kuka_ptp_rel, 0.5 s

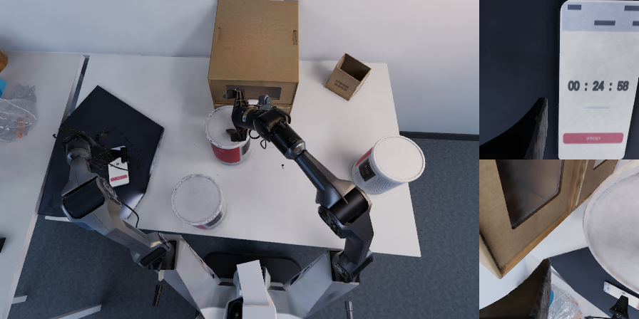R joints 39 109 -108 9 42 110, 412 83 237, 49 54 -68, -77 -9 -63, 99. L joints 34 105 -72 -4 56 24, 295 515 57, 7 2 -100, 28 -96 0, 99. Camera -1 4 958, 34 5 -94, 5 -100 -3

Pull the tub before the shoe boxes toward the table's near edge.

R: PTP_REL {A1 0.01, A2 0.01, A3 -0.07, A4 -0.11, A5 0.12, A6 0.04}
R: GRIP(99.8)
L: PTP_REL {A1 -0.03, A2 -1.13, A3 -1.67, A4 0.10, A5 2.88, A6 -0.23}
L: GRIP(99.4)
